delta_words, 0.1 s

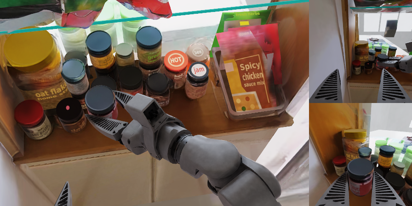R -116 765 402, -69 43 58, 64 1 76, 69. L -217 665 173, -19 35 92, 98 1 20, 119. Camera 903, 0 88 47, 100 0 0

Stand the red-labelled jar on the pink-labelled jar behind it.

R right 9 up 9 away 46 tipaway 1 ccw 1 close 40
